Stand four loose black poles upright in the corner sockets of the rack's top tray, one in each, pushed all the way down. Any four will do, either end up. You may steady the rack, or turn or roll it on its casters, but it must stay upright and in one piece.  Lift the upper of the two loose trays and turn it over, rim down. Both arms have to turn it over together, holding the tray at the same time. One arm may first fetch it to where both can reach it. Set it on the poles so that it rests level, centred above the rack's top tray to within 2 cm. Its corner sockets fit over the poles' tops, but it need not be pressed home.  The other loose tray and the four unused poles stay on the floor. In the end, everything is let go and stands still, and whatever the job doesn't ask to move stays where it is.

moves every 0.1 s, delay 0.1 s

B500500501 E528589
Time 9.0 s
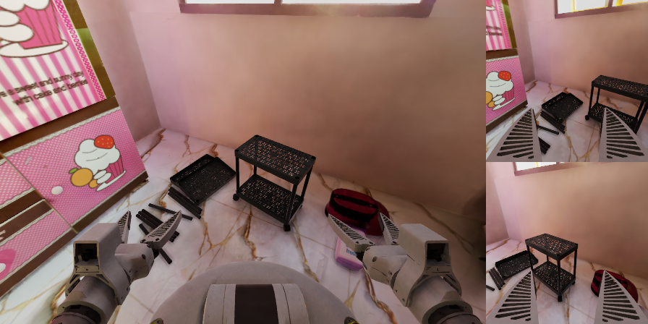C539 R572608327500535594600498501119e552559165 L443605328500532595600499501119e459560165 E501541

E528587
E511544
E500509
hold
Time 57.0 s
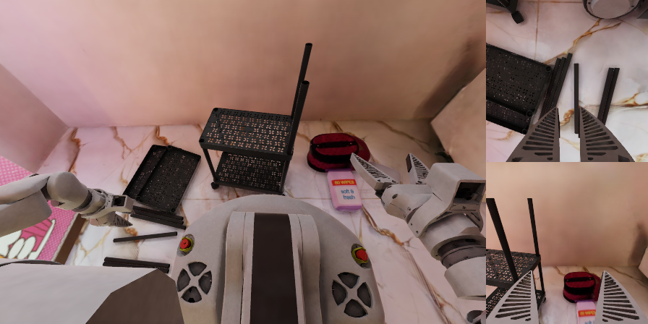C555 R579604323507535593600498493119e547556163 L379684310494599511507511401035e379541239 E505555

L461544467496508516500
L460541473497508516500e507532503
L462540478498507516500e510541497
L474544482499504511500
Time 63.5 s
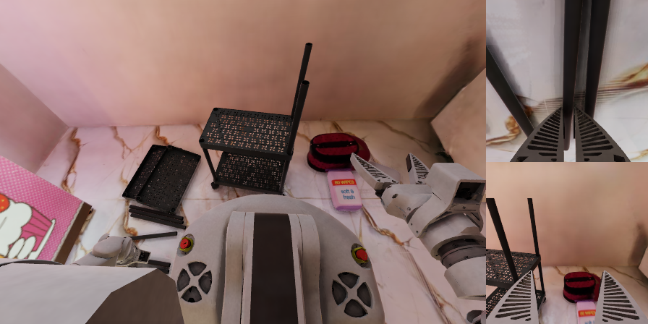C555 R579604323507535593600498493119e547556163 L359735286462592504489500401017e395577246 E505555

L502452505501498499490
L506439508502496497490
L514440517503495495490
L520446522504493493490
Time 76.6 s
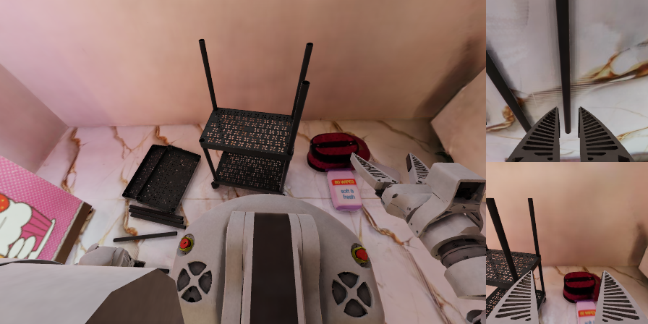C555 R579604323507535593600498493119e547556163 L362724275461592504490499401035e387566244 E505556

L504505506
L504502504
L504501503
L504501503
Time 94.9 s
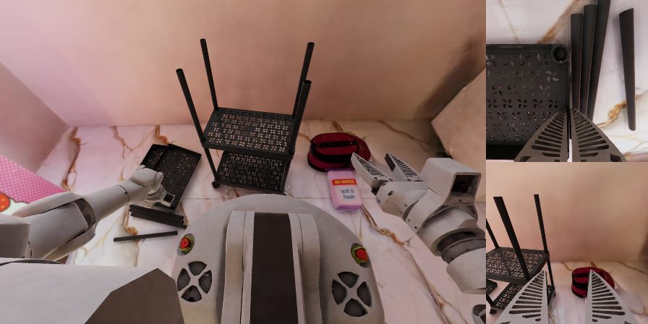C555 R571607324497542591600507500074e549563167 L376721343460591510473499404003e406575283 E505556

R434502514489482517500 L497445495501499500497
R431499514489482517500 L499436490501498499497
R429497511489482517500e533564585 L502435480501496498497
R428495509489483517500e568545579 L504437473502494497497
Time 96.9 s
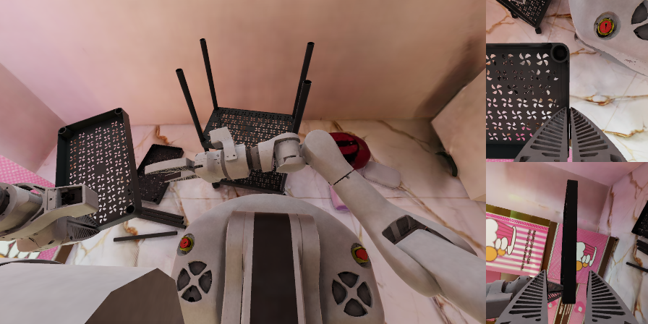C555 R434609317401513493511597523074e562600260 L400619284486598513535517408003e387515198 E505556

R472496502497495506500 L502493492e508483491
R479497502498496504500 L501498497e502481501
R489498503 L499500498
R496498502
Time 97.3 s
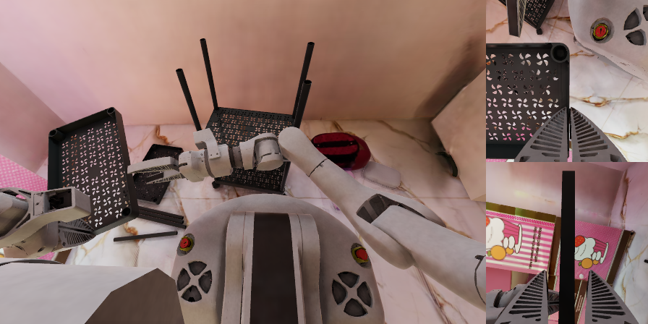C555 R423608316401506486503598519074e555596268 L401617281487598513537517409003e390510194 E505556

hold
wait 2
R488501498499500499500
R477502496498501499500
R476500496
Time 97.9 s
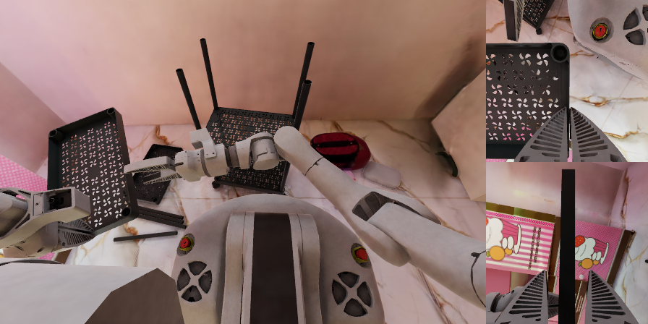C555 R420609316401506486504598519074e553596269 L401617281487598513537517409003e390510194 E505556

R480500496
R485502497
R489501499
R494500500500500500460
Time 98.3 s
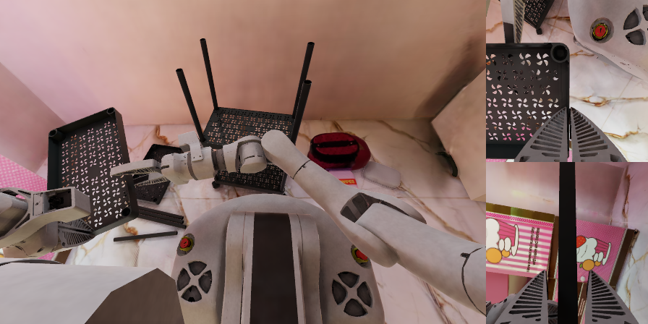C555 R413609315401506487504598517074e548595268 L401617281487598513537517409003e390510194 E505556

R498499500500500500460
R499500500500500500460
R500500500500500500465
R500500500500500500465
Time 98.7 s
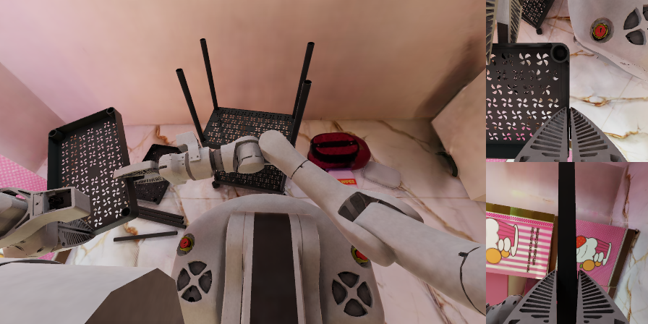C555 R412609315401506487504598517036e547595268 L401617281487598513537517409003e390510194 E505556

R500500500500500500465
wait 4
R502495505503502499490 L500499507503502500497
R504490510507504499490 L500498514506504499497
R509484517510506498490 L502497524511507497497
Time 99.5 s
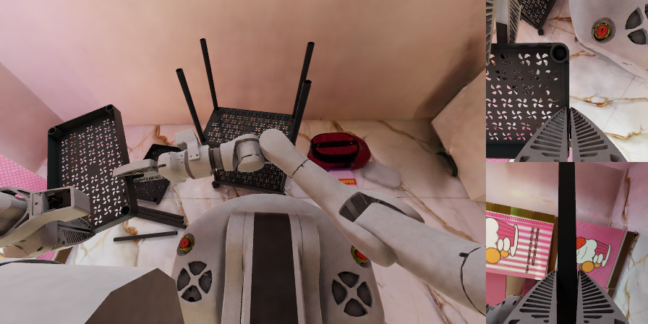C555 R412607316401507488505598521036e548595268 L401616283487598516536520409003e392510192 E505556

R512479521513508497490 L504496530514508496497e521494476
R515471526517510496490 L506492540518509495497e521496477
R517466527520510494490 L509491544520511494497
R519463528521510493490 L514488548521510492497
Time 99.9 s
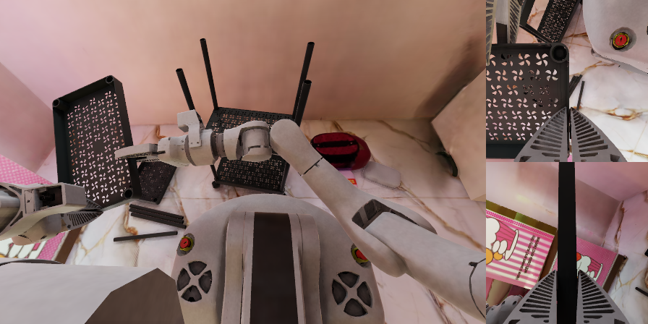C555 R417597326401514503514590540036e552597265 L402614297496592539526538411003e399511183 E505556

R520461528521509493490 L516485549521509492497
R521460526521508492490 L520483549522507491497
R521459525521507491490e500493516 L523481549522507491497
R521457523521505490490e499489522 L526477548521506491497
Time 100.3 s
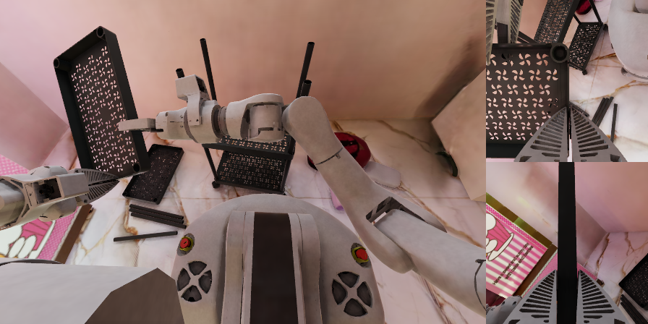C555 R425582338405521521530572562036e555596268 L410608316513576564522561424003e402522179 E505556

R521457522521504490490 L528475548521505490497
R522456520522502490490 L531472546521503490497
R522455518522501490490 L533470544521502490497
R523455516521500489490 L535466542521501490497
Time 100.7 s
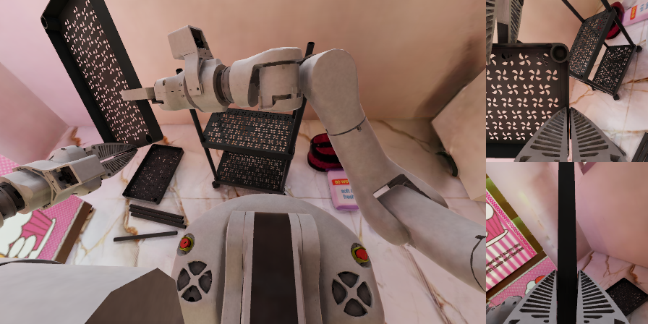C555 R433566346409527533542546578036e556590279 L422599335526551582529577443003e401536182 E505556

R524454514521500489490e524466545 L537464541521500490497
R525453511522498489490e533460546 L537460539522499490497
R525453511522497489490 L537457537522498490497
R525453508522496490490 L536454535521497491497
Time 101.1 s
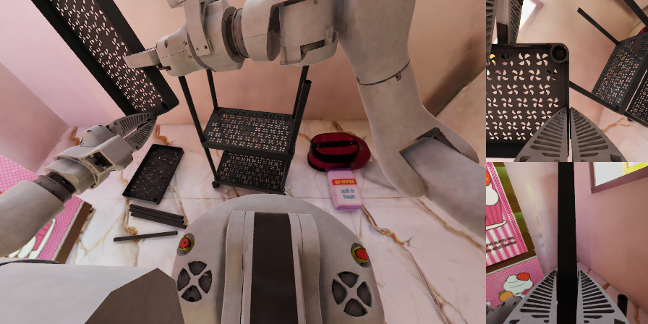C555 R443549352413529540546514588036e565577295 L437585351530520593542585468003e401552188 E505556

R526452506522495490490e538450532 L536451534521495491497
R526451504522494490490e546445527 L535447531522494491497
R526450503522493491490 L532444529522493492497
R526450500522491492490 L529441527522491492497
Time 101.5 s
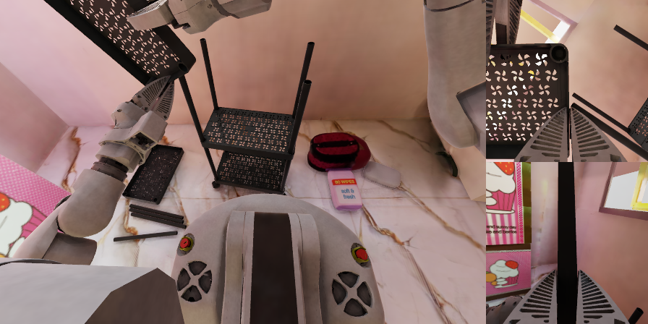C555 R453531354414529542538481591036e579559306 L452567363523488596554584497003e406572200 E505556

R527450499523491493490e551451500 L528438526523490493497e536556551
R527448497523490494490e551456493 L523434523523489494497
R526449495523489494490 L520433521523488494497
R525450493523487496490 L515431517524487495497
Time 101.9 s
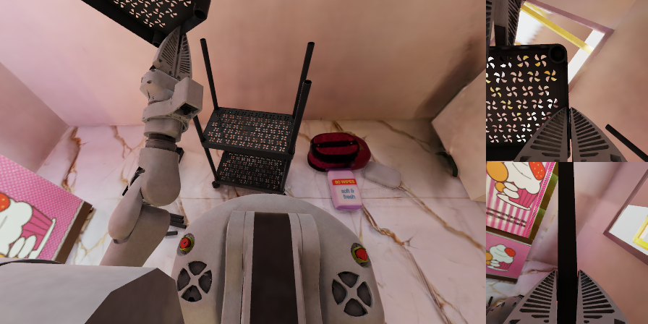C555 R462513352411525537521450584036e597542306 L463544372507457590560574531003e420593220 E505556

R525450492524486497490 L512431514524485496497
R525451489524485498490 L508430509523484497497
R524451488523485500490 L505428505523483498497
R523450485523483502490 L500425498523482500497
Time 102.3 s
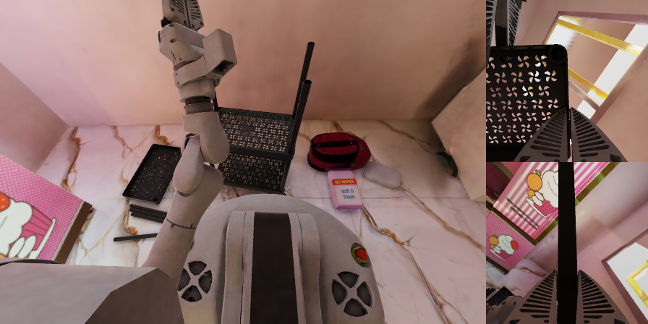C555 R472494348405519524501424566036e607535302 L468517376488430570552555565003e438602246 E505556

R522450483523482503490e487502509 L496424493523481501497
R518455483521483504490e480501514 L493431487521482502497
R513460483517483505490 L492439485518484503497
R510467484514486505490 L493449484515486503497
